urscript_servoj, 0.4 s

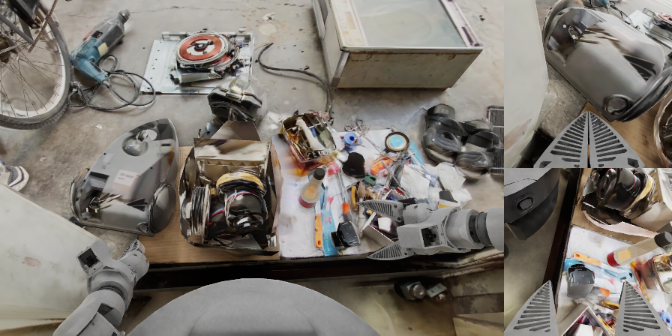R joints -38 -64 -38 -80 -7 19 45, 467 -292 137, 26 45 -85, 92 14 36, 120. L joints 71 -1 -8 -101 -36 33 25, 456 309 55, 61 16 -77, 53 -81 25, 0. Camera 260 2 827, 49 -1 -87, -1 -100 0
servoj([-0.6610, -1.1192, -0.6655, -1.4026, -0.1263, 0.3323, 0.7897]) # right
rq_move(1) # right
servoj([1.2395, -0.0234, -0.1384, -1.7622, -0.6276, 0.5782, 0.4441]) # left
rq_move(255) # left

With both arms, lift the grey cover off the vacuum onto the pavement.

rq_move(3) # right
servoj([1.1465, -0.0147, -0.1261, -1.5799, -0.5904, 0.4729, 0.3930]) # left
